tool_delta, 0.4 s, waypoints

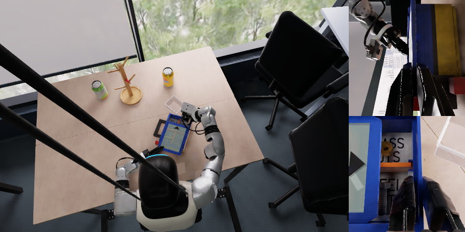R 31 978 489, -63 75 20, 32 1 95, 8. L -80 974 330, 85 1 53, 0 100 -1, 4. Camera 1041, -2 89 46, 100 2 0

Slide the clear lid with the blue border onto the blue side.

R499500500500500501513 L500501500500500500512
